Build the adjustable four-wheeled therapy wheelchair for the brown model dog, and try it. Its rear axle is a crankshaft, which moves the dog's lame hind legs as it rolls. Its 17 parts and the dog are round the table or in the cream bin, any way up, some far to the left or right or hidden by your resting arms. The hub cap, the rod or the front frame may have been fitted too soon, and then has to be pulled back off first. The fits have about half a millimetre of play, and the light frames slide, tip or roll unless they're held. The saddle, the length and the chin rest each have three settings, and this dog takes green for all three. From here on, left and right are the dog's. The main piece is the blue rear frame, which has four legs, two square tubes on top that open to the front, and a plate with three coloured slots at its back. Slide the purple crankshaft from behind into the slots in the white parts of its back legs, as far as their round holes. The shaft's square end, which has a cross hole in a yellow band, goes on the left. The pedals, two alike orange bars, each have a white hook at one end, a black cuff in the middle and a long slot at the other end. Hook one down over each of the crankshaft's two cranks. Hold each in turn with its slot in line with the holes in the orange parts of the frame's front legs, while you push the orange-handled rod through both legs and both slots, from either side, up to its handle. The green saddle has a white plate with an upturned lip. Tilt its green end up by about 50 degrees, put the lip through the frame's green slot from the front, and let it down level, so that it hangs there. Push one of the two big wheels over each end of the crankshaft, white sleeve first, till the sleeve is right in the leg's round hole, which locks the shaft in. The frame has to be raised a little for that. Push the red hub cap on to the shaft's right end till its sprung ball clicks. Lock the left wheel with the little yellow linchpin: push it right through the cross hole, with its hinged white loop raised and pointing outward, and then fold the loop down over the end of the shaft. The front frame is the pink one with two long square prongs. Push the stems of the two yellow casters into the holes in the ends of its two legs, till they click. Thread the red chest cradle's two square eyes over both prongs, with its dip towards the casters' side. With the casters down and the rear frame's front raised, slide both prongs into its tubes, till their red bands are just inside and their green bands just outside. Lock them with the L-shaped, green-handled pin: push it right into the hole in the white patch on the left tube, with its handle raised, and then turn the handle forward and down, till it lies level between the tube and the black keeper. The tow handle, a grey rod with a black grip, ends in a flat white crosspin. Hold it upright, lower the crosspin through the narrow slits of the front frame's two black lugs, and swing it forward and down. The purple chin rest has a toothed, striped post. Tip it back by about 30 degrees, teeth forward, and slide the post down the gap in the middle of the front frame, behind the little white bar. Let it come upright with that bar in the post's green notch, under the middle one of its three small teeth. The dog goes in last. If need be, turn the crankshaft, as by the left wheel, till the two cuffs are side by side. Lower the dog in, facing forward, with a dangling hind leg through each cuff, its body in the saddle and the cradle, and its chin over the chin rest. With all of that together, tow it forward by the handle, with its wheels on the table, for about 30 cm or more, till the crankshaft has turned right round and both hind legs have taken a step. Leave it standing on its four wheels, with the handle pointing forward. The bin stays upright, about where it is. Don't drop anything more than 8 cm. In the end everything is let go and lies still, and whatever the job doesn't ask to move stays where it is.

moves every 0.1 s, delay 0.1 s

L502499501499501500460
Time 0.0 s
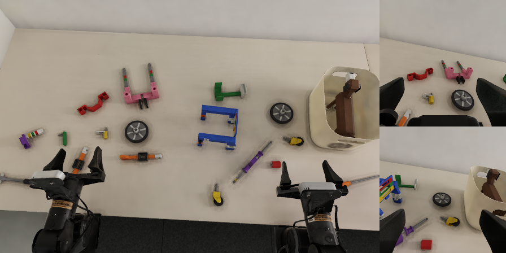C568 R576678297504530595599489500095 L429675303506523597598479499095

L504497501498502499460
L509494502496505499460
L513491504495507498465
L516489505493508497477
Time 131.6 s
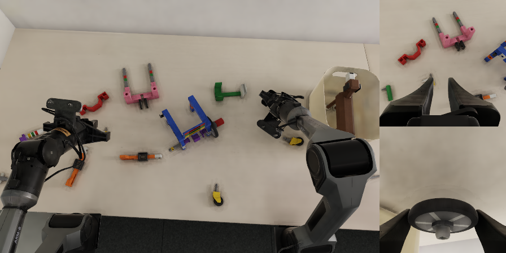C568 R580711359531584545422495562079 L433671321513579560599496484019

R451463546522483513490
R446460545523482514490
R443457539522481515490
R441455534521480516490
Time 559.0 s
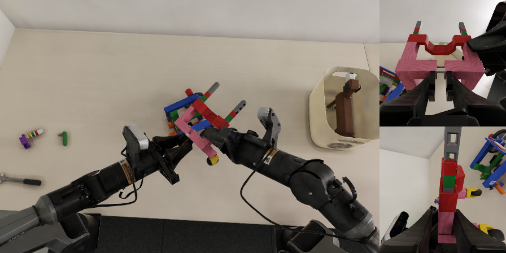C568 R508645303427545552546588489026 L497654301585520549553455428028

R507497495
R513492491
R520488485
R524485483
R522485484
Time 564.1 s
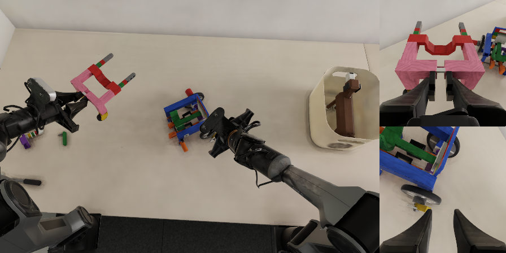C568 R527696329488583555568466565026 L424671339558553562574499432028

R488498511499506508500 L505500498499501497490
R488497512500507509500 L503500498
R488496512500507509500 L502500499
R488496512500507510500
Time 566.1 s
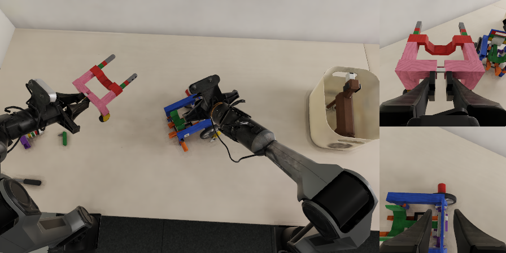C568 R510687347472573562590496544026 L425671339560552561573496432028

R498507507
R498505505
R499503503
R499503502
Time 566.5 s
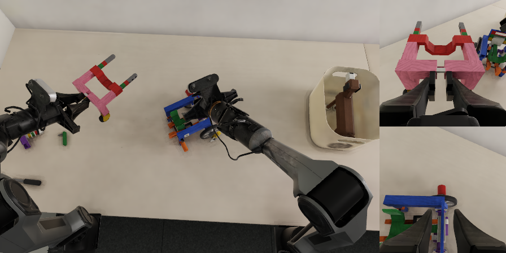C568 R510688348472573562590497544026 L425671339560552561573496432028

R500503502
R499503502
R500503501
R500502501
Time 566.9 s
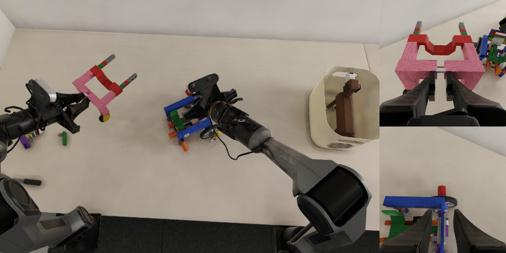C568 R509688349472573562590497544026 L425671339560552561573496432028

hold
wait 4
R498504503
R497507506
R496510510
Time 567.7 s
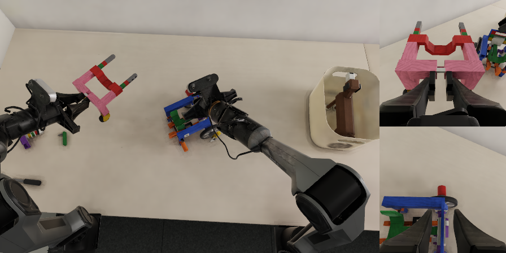C568 R509690350472573562590497544026 L425671339560552561573496432028

R495511512
R495510512
R495510512
R495508509
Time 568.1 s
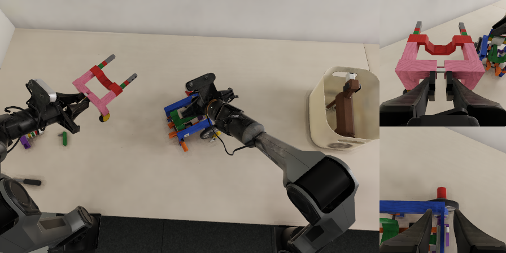C568 R508694353472574562590497544026 L425671339560552561573496432028

R496505507
R498502504
R499500503
R499499502
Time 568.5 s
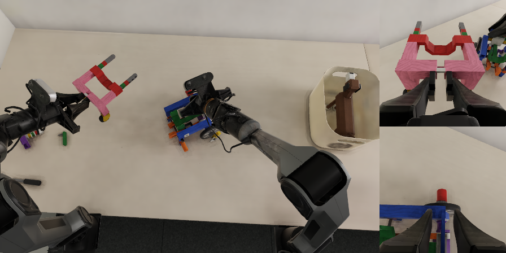C568 R507696355472573562590497544026 L425671339560552561573496432028

R499498501
R499498501
hold
R500499500501500501474
R500499500500500501474
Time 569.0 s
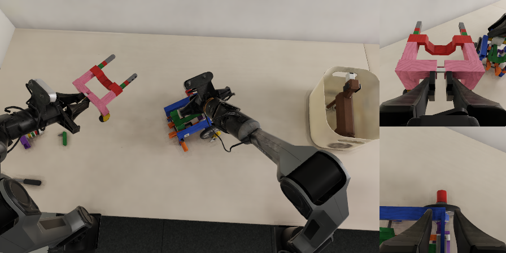C568 R507695355472573562590497544012 L425671339560552561573496432028

R500500500500500501488
hold
hold
hold
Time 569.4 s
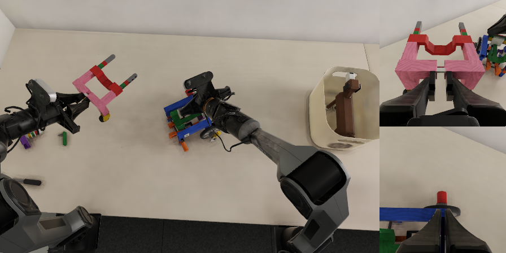C568 R507695355471573563590498544004 L425671339560552561573496432028

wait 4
R500498499
R500496499
R503489500
R506481500500501499497
R524481501500504499497
R541482503500506500497
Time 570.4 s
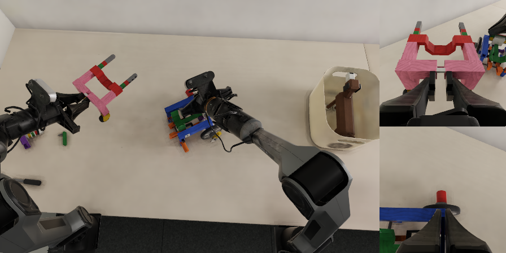C568 R509694354472574561590498543004 L425671339560552561573496432028

R558484503501509501497
R567486502502510501497
R566486498503510502497
R563485496504510502497
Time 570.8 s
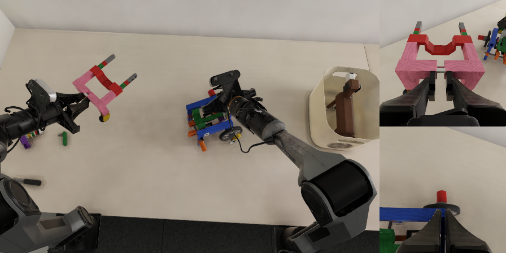C568 R531694353481576562595499531004 L425671339560552561573496432028

R552487495505509503497
R544489495505508503497
R525493499505504502497
R510497502505501501497
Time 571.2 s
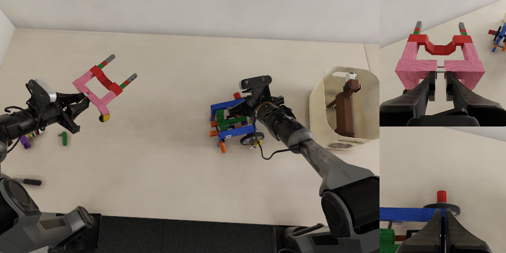C568 R548695350487576563598500520004 L425671339560552561573496432028

R499496505505499501497
R496495505504499501497
R497495504503499501497
R497495504
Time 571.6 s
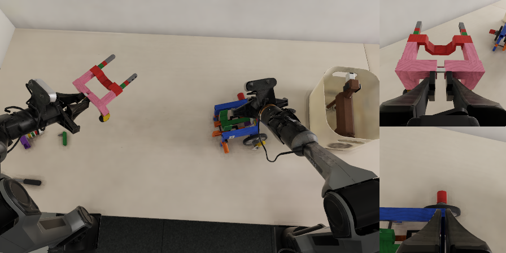C568 R549695350486575565598500520004 L425671339560552561573496432028

R497495504
R497495503
R497495503
R497495503
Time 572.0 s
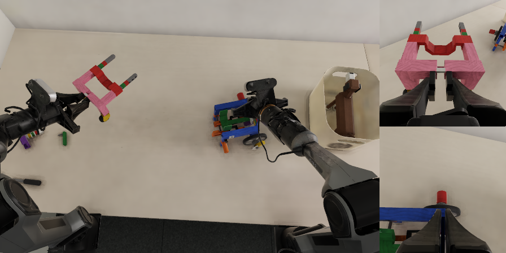C568 R549695350486574566598500521004 L425671339560552561573496432028

R498495503
R498496502
R498496502
R498497502
R499497502
R499497502
R499498501
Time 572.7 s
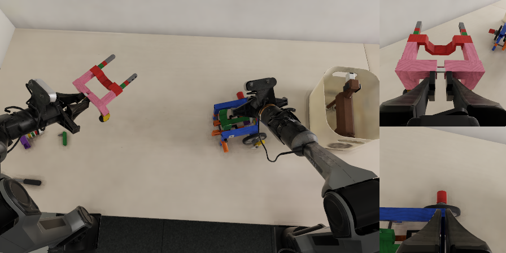C568 R548694351485573566598501521004 L425671339560552561573496432028

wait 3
L493493504503498502490
L487486507505495504490
L473470512511489508490
L461454517516483513490
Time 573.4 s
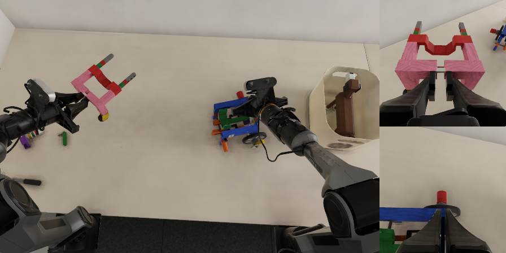C568 R548694351485573566598501521004 L422669339556552564575500434028

L454440517520480515490
L452434515521479515490
L453431508520478515490
L454429503519478515490
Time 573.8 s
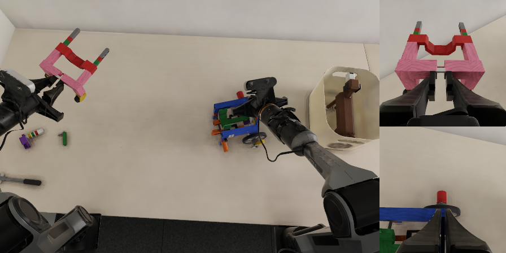C568 R548694351485573566598500521004 L409652344532543584586525454028

L447437495514473516490
L440446489510469516490
L431474485500465516490
L425498483492463516490
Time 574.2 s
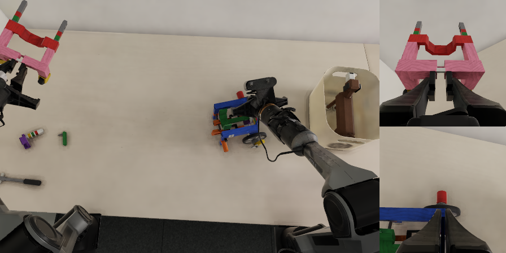C568 R548694351485573566598500521004 L393636342500536593589543484028

L427512484489466517490
L430514486489469519490
L441507494493475521490
L449501500497480522490
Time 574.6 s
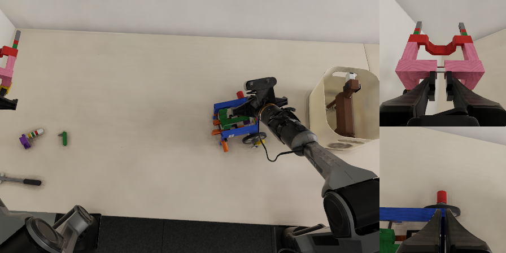C568 R548694351485573566598500521004 L372642337463545581582557506028

L464490511503488524490
L476482519505493525490
L486481515504496519490
L491484508504497512490
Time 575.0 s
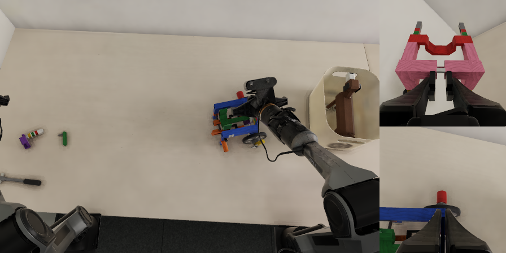C568 R548694351485573566598500521004 L364642342447534577566574513028

L494488502503498506490
L495490500502498504490
L495491500502498504490
L495491500502498504490
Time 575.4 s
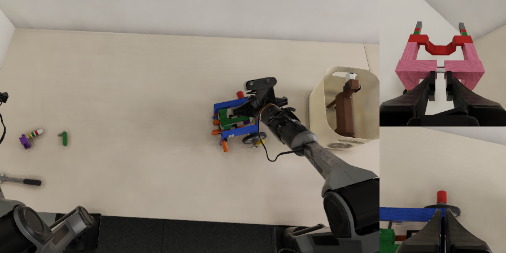C568 R548694351485573566598500521004 L364641343445532577565575514028

L496492500502499503490
L498494500
L499496501
L499496501
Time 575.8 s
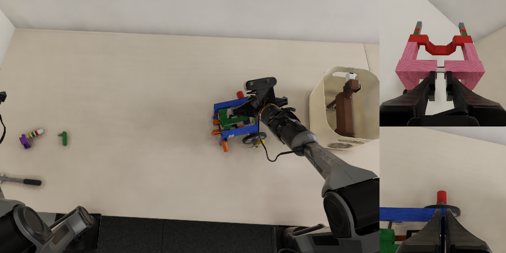C568 R548694351485573566598500521004 L363640342444531577563576515028

L499496501
L500497500
L500498500
hold
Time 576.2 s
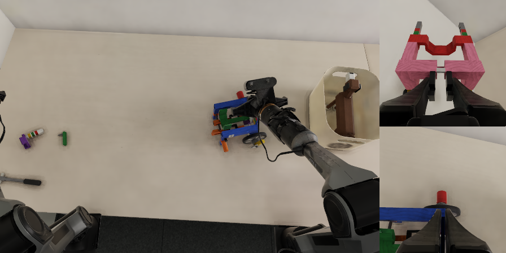C568 R548694351485573566598500521004 L363639343444530577563576516028

hold
L506494511503502506490
L508493514505506507490
L514489524508511513490
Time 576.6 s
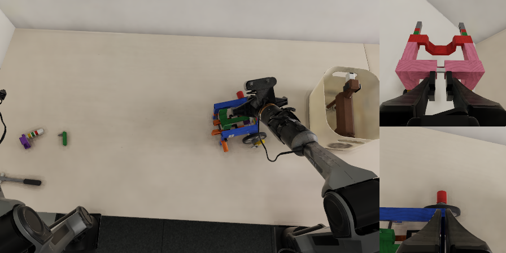C568 R548694351485573566598500521004 L364637345444526579560578517028

L530493533509521513490
L549497544510531513490
L567505545508537509490
L576511540505539504490
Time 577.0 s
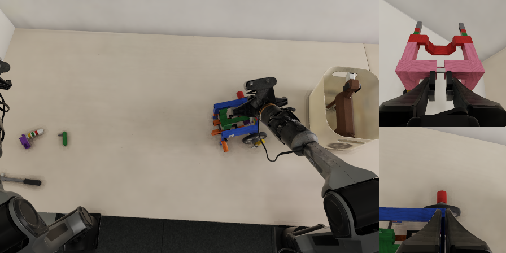C568 R548694351485573566598500521004 L374634357463509592551585512028

L577518528501536500490
L576523520499535497490
L575529510495534495490
L574533503493534494490
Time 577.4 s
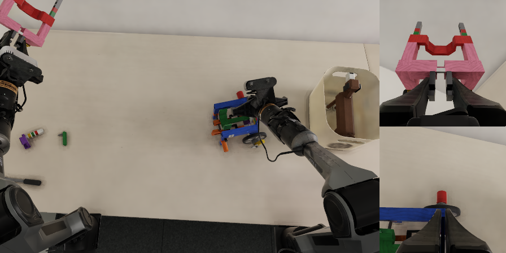C568 R548694351485573566598500521004 L398639366502508600551585492028

L572537495489533493490
L571540489487532492490
L568543481484530490490
L565545475482529490490
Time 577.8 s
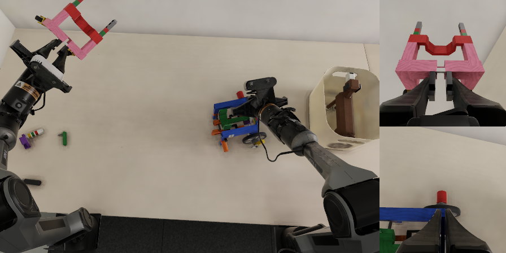C568 R548694351485573566598500521004 L420649364539517590549580464028

L561547470479527489490
L558548466477525490490
L555549463474523490490
L553550462473520490490
